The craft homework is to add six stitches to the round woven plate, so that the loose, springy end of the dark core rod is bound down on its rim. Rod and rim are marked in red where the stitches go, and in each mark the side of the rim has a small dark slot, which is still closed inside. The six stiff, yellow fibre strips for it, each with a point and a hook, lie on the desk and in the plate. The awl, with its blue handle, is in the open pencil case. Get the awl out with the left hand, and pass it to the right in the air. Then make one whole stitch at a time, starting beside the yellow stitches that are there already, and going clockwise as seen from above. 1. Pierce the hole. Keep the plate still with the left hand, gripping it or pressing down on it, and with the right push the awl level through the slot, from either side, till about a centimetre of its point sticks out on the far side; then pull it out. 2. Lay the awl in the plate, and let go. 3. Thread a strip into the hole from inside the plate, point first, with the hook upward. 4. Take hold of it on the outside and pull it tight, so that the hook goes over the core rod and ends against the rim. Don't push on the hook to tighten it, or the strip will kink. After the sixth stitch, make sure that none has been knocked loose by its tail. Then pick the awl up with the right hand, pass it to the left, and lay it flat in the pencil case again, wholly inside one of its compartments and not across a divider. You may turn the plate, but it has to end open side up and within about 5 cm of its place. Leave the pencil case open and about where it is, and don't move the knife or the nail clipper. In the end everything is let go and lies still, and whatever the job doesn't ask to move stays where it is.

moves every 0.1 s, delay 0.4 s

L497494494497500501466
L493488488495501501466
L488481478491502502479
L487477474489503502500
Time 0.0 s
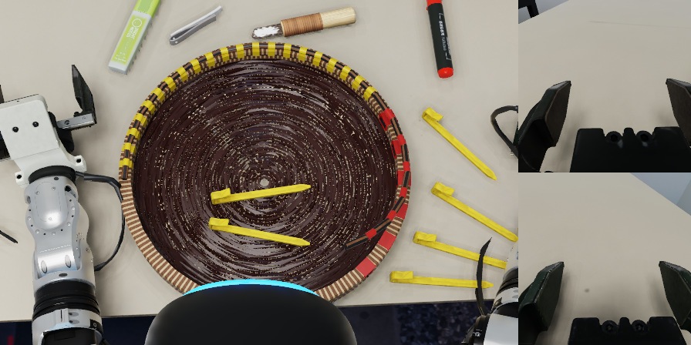C569 R588710356533517593594481470084e554682277 L432705359474505596597498526084e453692270

L488478474489503502500
L486486472488503502500
L482495467486502502500
L482499468486502502500
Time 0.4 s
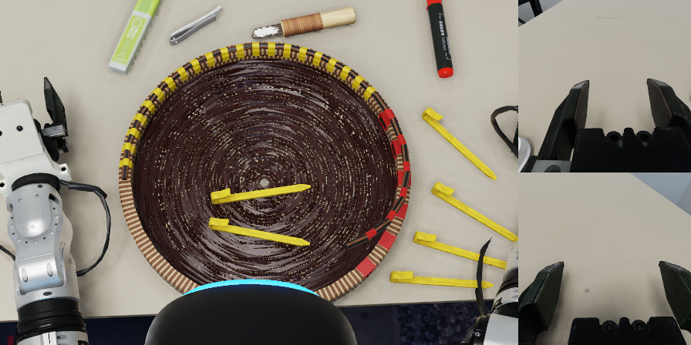C569 R588710356533517593594481470084e554682277 L428702354474512596597502526051e450693264

L482500467486502502500
L480502465486502502500
L480503465486501502500
L480502465486501502500
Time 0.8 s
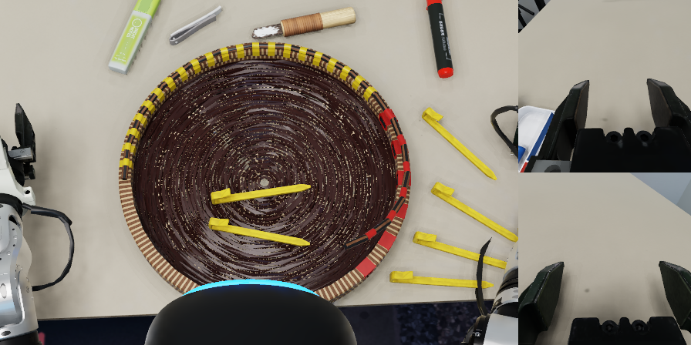C569 R588710356533517593594481470084e554682277 L423698344477526594597509522051e443692256

L478502464486501503500
L478502465487501503500
L477501465487501503500
L477501464486501503500
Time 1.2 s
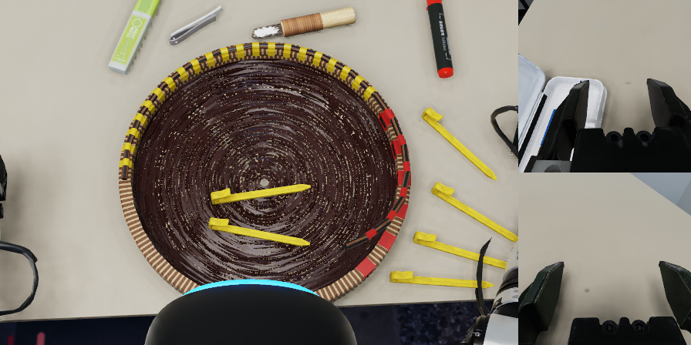C569 R588710356533517593594481470084e554682277 L417699332479541589598514516051e436689249

L477500465487500503500
L479500468488500502500
L480499472490500502500
L481498475491499503500
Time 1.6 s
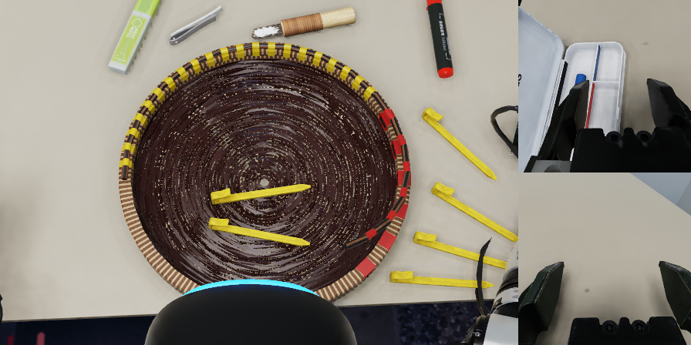C569 R588710356533517593594481470084e554682277 L411701320481554582598520510051e431683242

L482499479493498502500
L484498482494498502500
L487498487496498502500
L487497489497498502500
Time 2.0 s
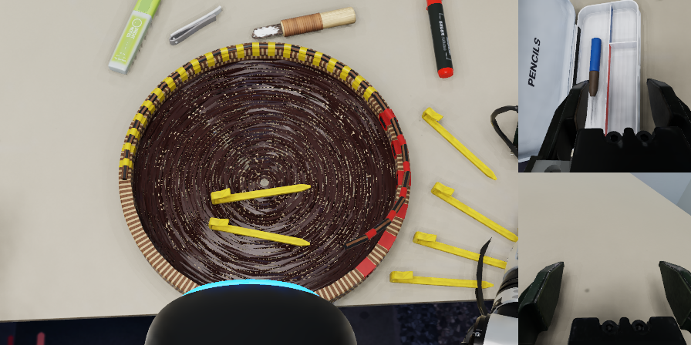C569 R588710356533517593594481470084e554682277 L406702310482565574597523504051e427677237

L487497489497498502500
L487497489497498502500
L487497489497498502500
L487497489497498502500
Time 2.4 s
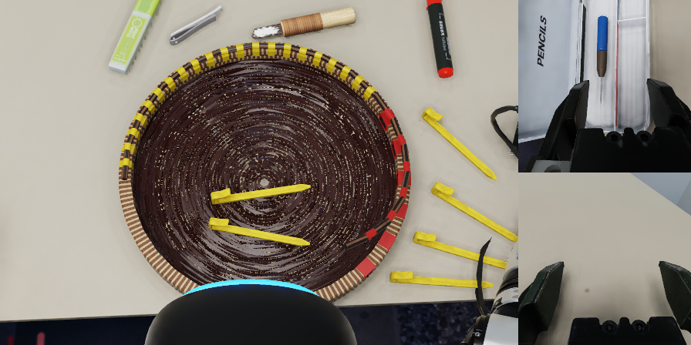C569 R588710356533517593594481470084e554682277 L404702305482570569597524501051e426674234

L487497490497498503500
L489496493498498503500
L490496495499498503500
L490496496500497502500
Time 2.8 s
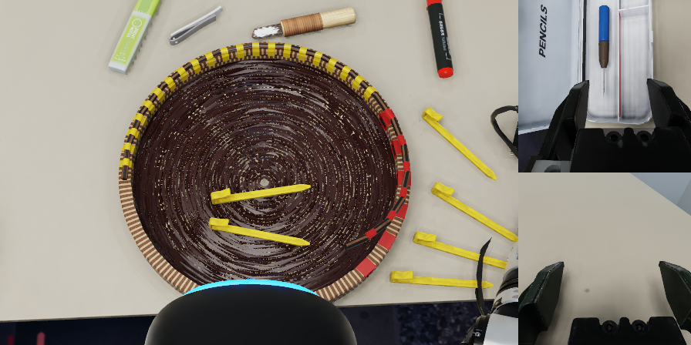C569 R588710356533517593594481470084e554682277 L403703303482572567597524500050e425672233

L490497495500497502500
L490497495500497502500
L492497496
L495498498
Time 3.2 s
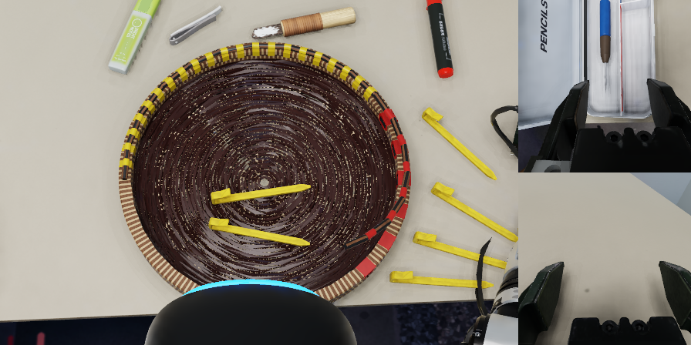C569 R588710356533517593594481470084e554682277 L402703302483573566597524498050e425671232

L498499499
hold
hold
hold
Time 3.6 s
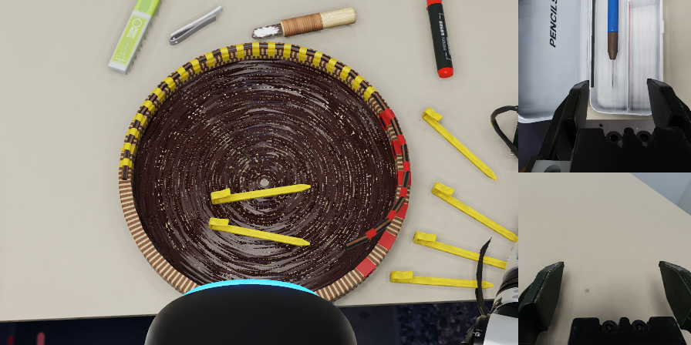C569 R588710356533517593594481470084e554682277 L400702301480573565597526501050e425671232

L499502502497500501460
L498505503495499501460
L495512505490499502473
L494518505487497502493
L493520506485497503500
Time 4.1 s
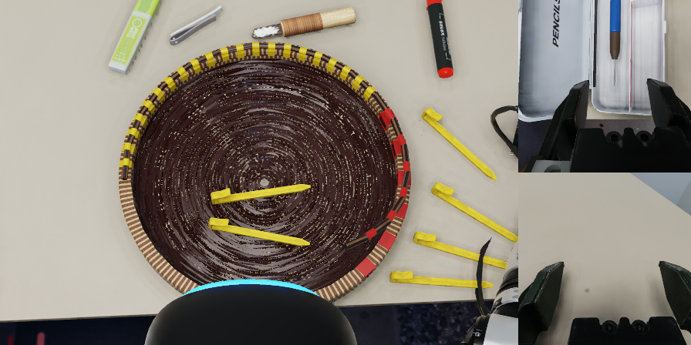C569 R588710356533517593594481470084e554682277 L400702301480573565596526501044e424671232

L493523504484497502500
L494522502487498501500
L495521500491498501500
L497519500495498500500
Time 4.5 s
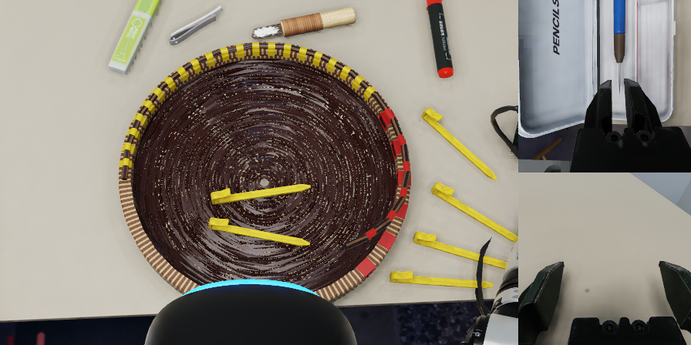C569 R588710356533517593594481470084e554682277 L398704304477578558596530499011e422669237

L497516502
L499515503
L499514502
L500509503
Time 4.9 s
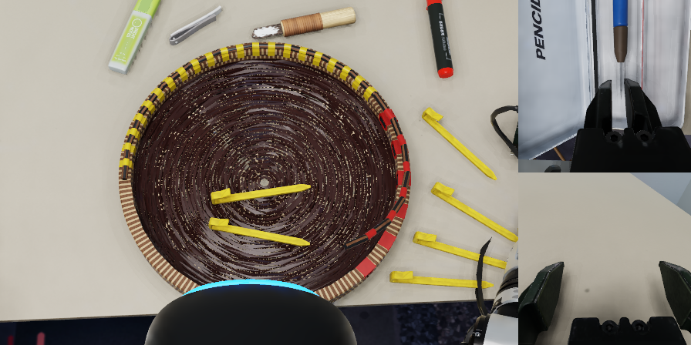C569 R588710356533517593594481470084e554682277 L396711305474584547595531497011e420668244

L500505502
L500502502
L501501502
L501501502500501500489
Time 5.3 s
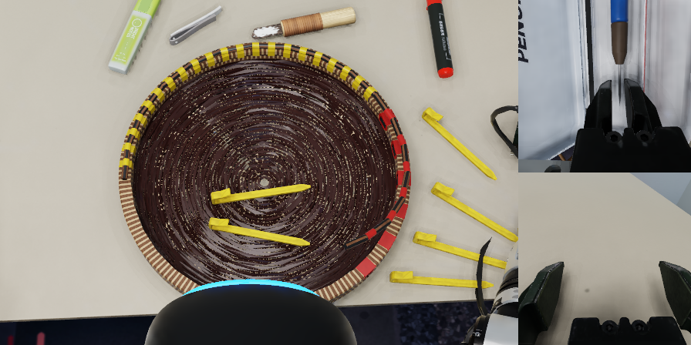C569 R588710356533517593594481470084e554682277 L396715305474585545595531497011e421670245

L501501502500501500489
hold
hold
hold
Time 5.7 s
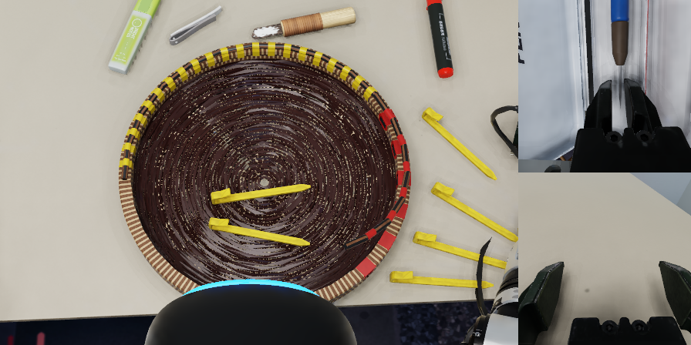C569 R588710356533517593594481470084e554682277 L395716305474585545595531497006e421670246

R500490500500500500460 L501498501
R500480500500500500460 L501496502
R493468500499497499460 L502489502
R487461500498494499475 L503483504
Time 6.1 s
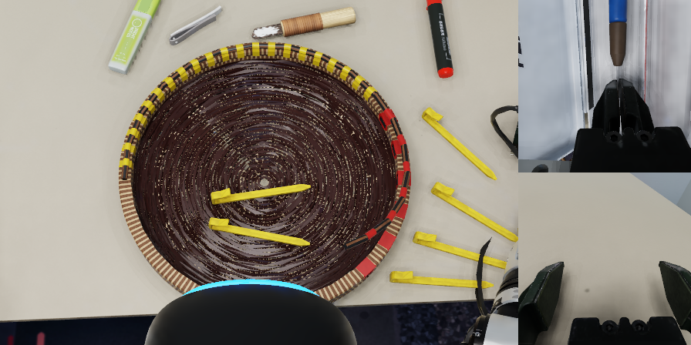C569 R588710356533517593594481470084e554682276 L396716306474585546595531497002e421670246

R486459499498493498487 L504480504
R480461499496491498500 L507479505502501500499
R476465497495488497500 L510478505503502501499
R473467495494487496500 L512477506504503502499
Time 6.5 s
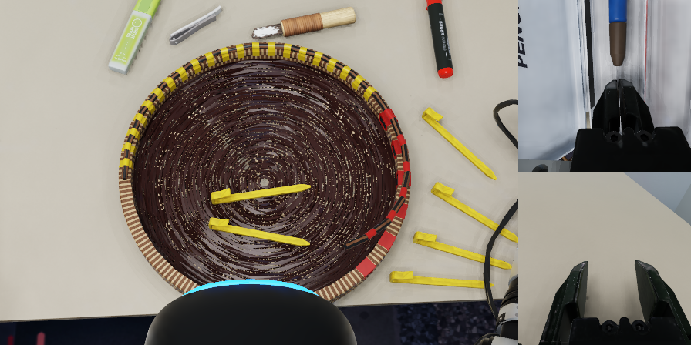C569 R587704356531518593594479473036e555684272 L396715306473585545595532497002e420670246

R481478496496491498500 L508483504503502502499
R481479496495491498500 L512488506505505503499
R480477495494490497500 L516491508507508504499
R476469494494488496500 L522490511509510506499
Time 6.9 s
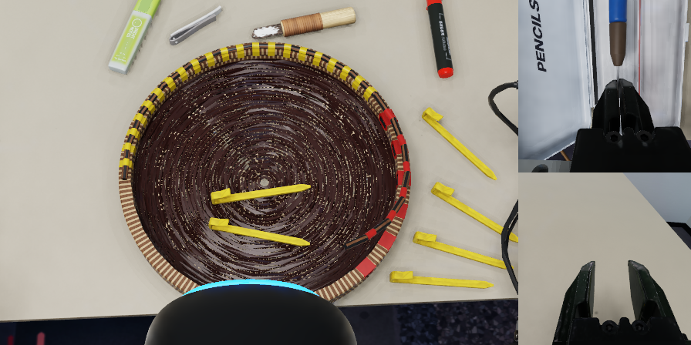C569 R580691356520521596596475485028e559683267 L398708307474584547595532496002e420668247

R482478495496492498500 L515491509507507504499
R480481495495490498500 L517491511508509506499
R476480494494488497500 L520491512510511507499
R477479495494488496500 L523491512510511507499
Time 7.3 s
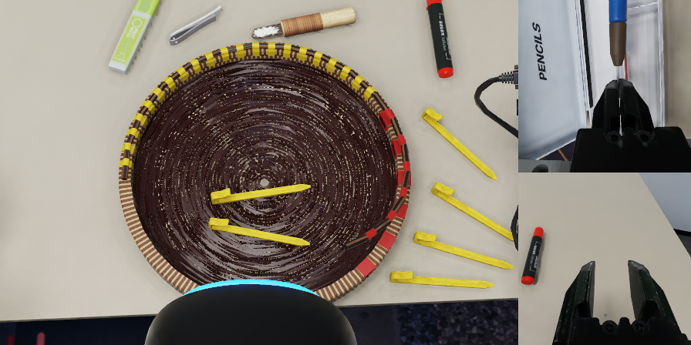C569 R572682355509526596595470499028e563680267 L403705309474581553593535491002e420669246

R472489493493486496500 L527491514511513508499
R467497492491483495500 L531490516513515509499e502501492
R462499491491481494500 L537489517515518510499e502501492
R460500492490480494500 L540488518515519510499
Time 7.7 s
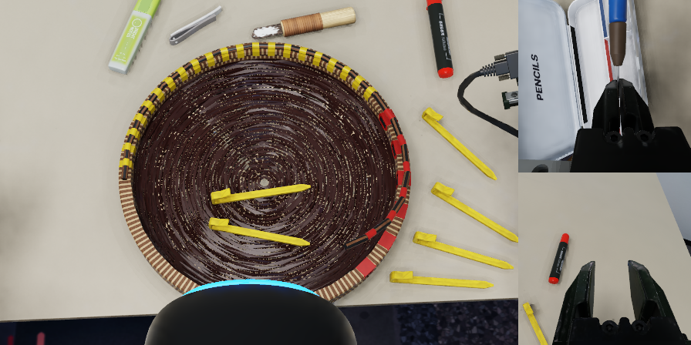C569 R564674354496532595593467515028e566675270 L409702313476574563589542485002e421671244

R460502492490480494500 L541487519516519510499
R461503492490480494500 L540488518515518510499
R462504491490480494500 L540489517515518510499
R463503491490481494500 L541489516515518510499
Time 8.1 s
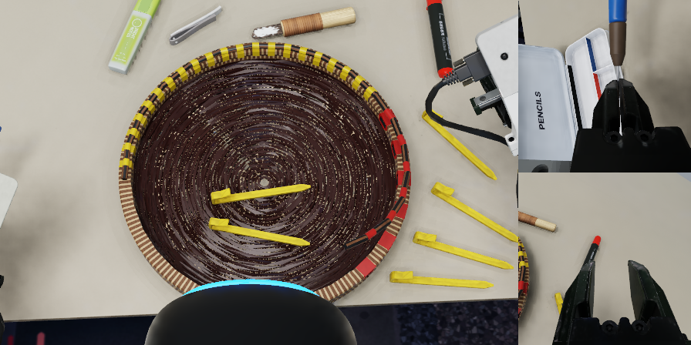C569 R551672351478541589585463538028e569670273 L419699318480562576581554477002e422672241

R464503492489482494500 L541489516516519510499
R464503493489482494500 L542489516515519510499
R465504493489482494500 L541490516515519510499
R465505493489481494500 L540491515514518510499
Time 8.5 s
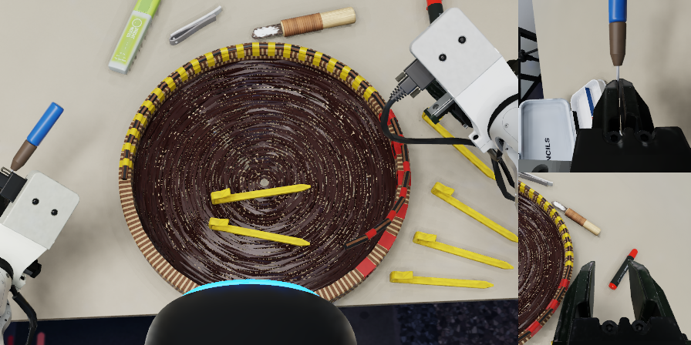C569 R535672348460552575568462563028e569664278 L432696324491546588568568472002e422672242

R463503494490481494500 L539493513514518510499
R464502495490481494500 L540493513514518510499
R464502495490482494500 L540493513514518510499
R467501496491483494500 L538493512513517509499
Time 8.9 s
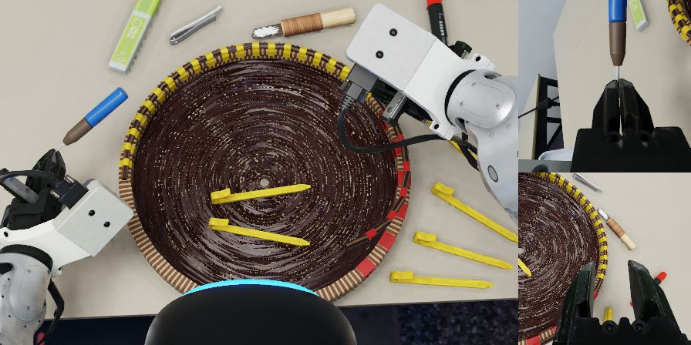C569 R520672345448564556547466582028e565657285 L445691331506529596553580472002e422673246

R479501498494489496500 L527497507509512506499
R484500500495492497500 L523497506507511505499
R484497500496493498500 L521496506507510504499
R482495501496492499500 L521494506507509503499
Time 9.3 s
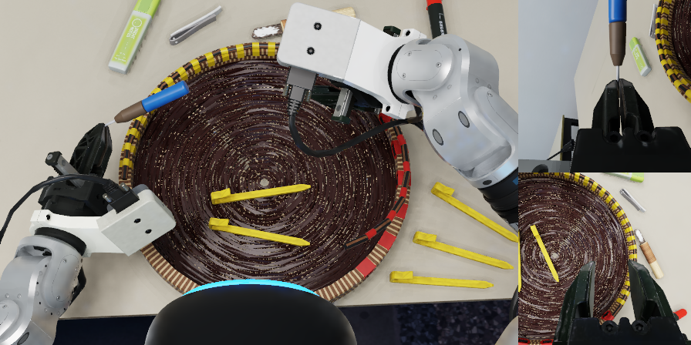C569 R505673342441574534521474594028e558651292 L458688336524514596536590478002e423674253

R486495501497494499500 L518497504506508503499
R491496503498496500500 L514496503505506502499
R493495502499497500500 L512496503504505501499
R493494502499498501500 L511495503504504500499
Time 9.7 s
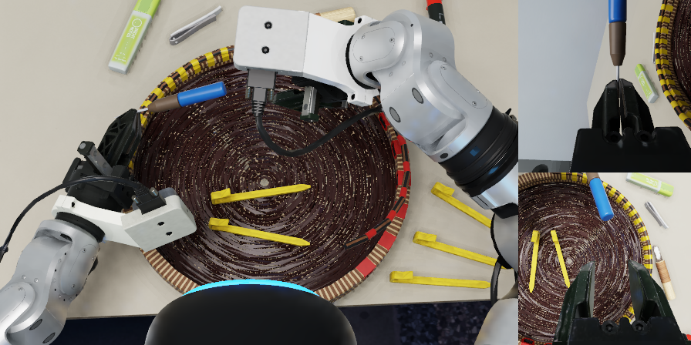C569 R497674340442579520506480598028e551648296 L466686339535508593527595482002e424675258

R493493503500498501500 L511495503504504501499
R493493503500498501500 L511495503504505501499
R493493503500498501500 L512495503504505501499
R494494502 L510496502503504500499
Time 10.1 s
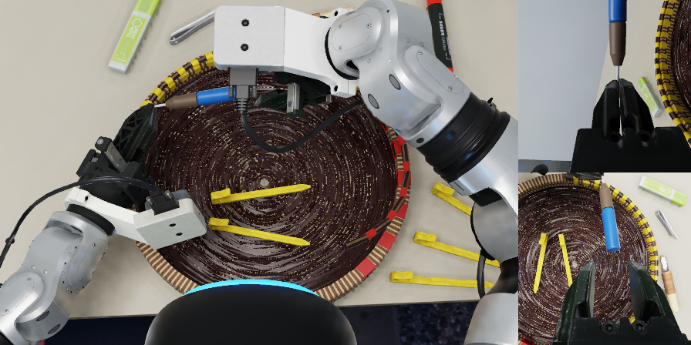C569 R494675339443581513499483599028e547646298 L470686341541505591522596485002e425676260

R496494503 L507496501502502499499
R498493503 L504496500
R499493503 L503495500
R499493503 L503495500
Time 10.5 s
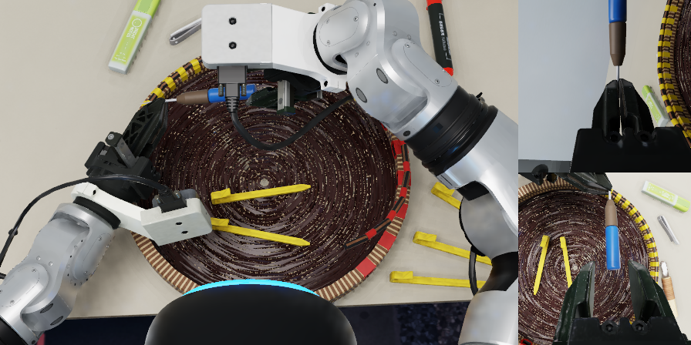C569 R492675339443582511496484599028e545646299 L473685342545503589519597487002e426676262

R499493503 L503496500
R499493503 L503496500
R499495502 L502497500
R500498501 L502498499
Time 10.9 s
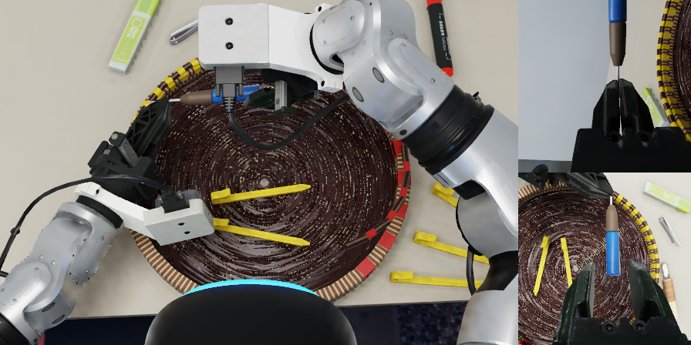C569 R491675339443582510495484599028e545646299 L473686342545503589519597487002e426676263

hold
hold
hold
hold
